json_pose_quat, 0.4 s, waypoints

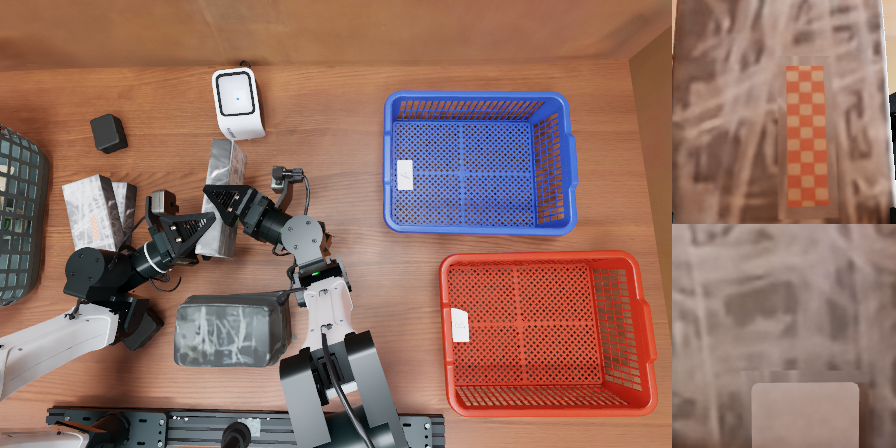R 421 19 146, 44 90 -2, -5 0 -100, 97. L 380 26 143, 48 -88 -2, 3 0 100, 71. Camera 305 -196 699, 13 4 -99, 1 -100 -4
{"right": {"position": [0.421, 0.019, 0.146], "rotation": [0.685, -0.692, 0.177, -0.145], "gripper": 0.097}, "left": {"position": [0.380, 0.026, 0.143], "rotation": [0.681, 0.688, 0.187, 0.166], "gripper": 0.071}}

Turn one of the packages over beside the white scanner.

{"right": {"position": [0.426, 0.016, 0.144], "rotation": [0.680, -0.691, 0.189, -0.155], "gripper": 0.036}, "left": {"position": [0.380, 0.026, 0.144], "rotation": [0.683, 0.687, 0.184, 0.169], "gripper": 0.031}}
